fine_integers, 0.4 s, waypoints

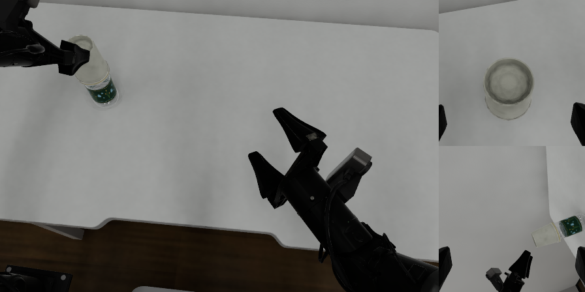R 255 -87 235, 80 59 -13, -31 22 -92, 95. L 400 282 232, 64 -15 -76, -22 -98 1, 96. Camera 36 -35 694, 40 4 -92, 9 -100 0
25512,-8713,23475,-13622,10451,-4193,9514,40011,28172,23223,28509,-3106,10612,9585

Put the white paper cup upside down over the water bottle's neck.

25511,-8718,23497,-13608,10444,-4194,9570,39392,28345,24739,28529,-3082,10674,9600
